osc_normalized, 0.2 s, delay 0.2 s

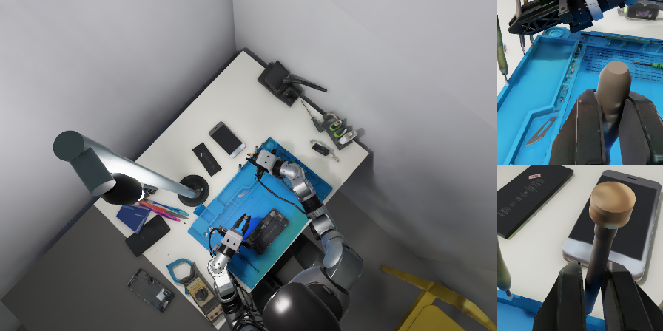R 392 -218 69, 87 29 -40, 32 -95 3, 8. L 256 -62 131, 21 -95 -22, -98 -22 2, 10. Camera 245 -55 1079, 13 -14 -98, -72 -69 0

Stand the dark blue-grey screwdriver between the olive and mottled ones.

[-0.001, 0.002, 0.003, 0.000, 0.000, 0.000, 1.00, 0.000, 0.000, 0.000, 0.000, 0.000, 0.000, 1.00]
